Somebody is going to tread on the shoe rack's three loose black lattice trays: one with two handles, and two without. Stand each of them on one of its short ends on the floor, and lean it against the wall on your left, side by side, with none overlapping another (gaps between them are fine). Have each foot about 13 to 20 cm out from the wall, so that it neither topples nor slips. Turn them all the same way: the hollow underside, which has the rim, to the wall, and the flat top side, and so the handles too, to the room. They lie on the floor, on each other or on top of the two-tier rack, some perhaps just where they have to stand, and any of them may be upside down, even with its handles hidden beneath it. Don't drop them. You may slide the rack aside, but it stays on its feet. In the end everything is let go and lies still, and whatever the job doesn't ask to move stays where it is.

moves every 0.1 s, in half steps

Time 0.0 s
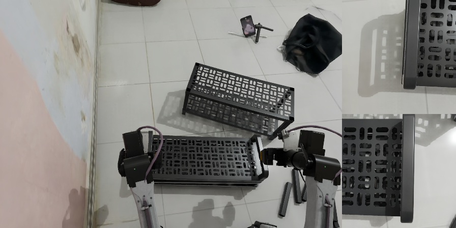C558 R615701327499587549600500503094 L482702321498590544600500505094

R498498504503500500500 L527508503505494494460
R499496508504498499500 L553516506511490487460
R499496513509498499500 L577522504516484481475
R498494514509498499500 L582516498520478476493
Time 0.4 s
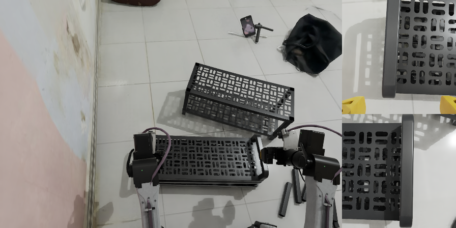C558 R615701328499586550600499503094 L491706323503587549600494505053

R495494511509498499500 L581516494520474473500
R494488512512496499500 L577520494519472472500
R493488510512496499500 L576526493518472470500
R490486507512496499500 L566524492516472471500
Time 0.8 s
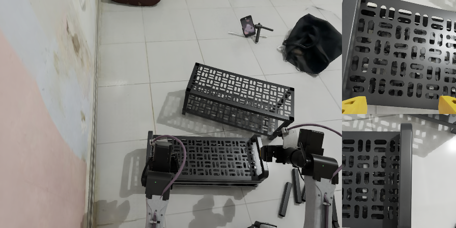C558 R616701331500585553600499503094 L504710323509581558598482511052

R487484507512496499500 L565524491515472470500
R487482507514494500500 L566524492517472468500
R489482505513496498500 L556524492516474471500
R489484505512496499500 L555526490515472470500
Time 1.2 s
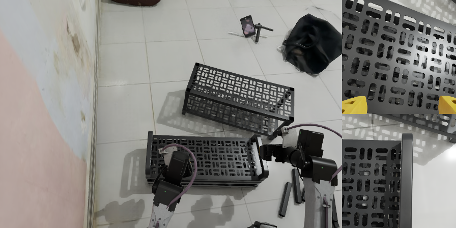C558 R615699333500581558600497504094 L519716323516573567592465516052

R489482508512494499500 L557526491518472467500
R492486506512496499500 L546522492515474470500
R490488507510494500500 L543524491514472468500
R489488508510494500500 L549524492517472466500
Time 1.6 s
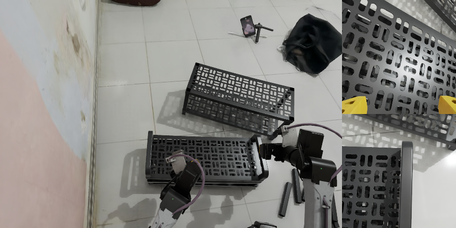C558 R615698334500579561600496504094 L530721322522563574584449519052

R489488508510494500500 L540520491515476472500
R486488508510494500500 L537524486513474471500
R486488508512492499500 L545522487519472464500
R486486505510494500500 L531518488515476472500
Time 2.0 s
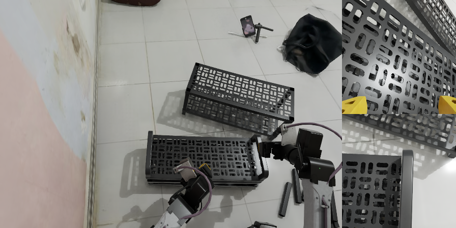C558 R615698336500577564600496505094 L540725319526554580574435519052

R487482502512494499500 L526522484513474471500
R485474503514492500500 L537524483517474466500
R487476499512494499500 L527526483511478475500
R486472498514492500500 L522532479510476473500
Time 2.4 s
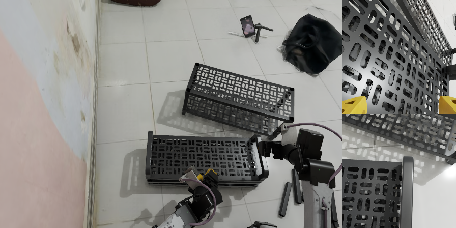C558 R614696337500574568600495506094 L549729316528542586560422519052

R483466497518492497500 L531524475517474466500
R483468497518492497500 L538536463518474460500
R483474497515492497500 L529544462515472460500
R485492496507492500500 L517548468514468458500
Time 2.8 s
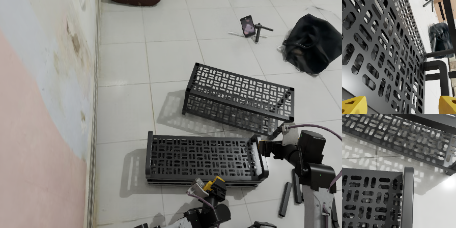C558 R613693338499568573600493507094 L559734309530527592538409514052

R485506496502492499500 L512550472513466459500
R482494468504494499500 L498548484508468467500
R479472443510494497500 L491538494507472473500
R481454425516496498500 L487526499507476475500
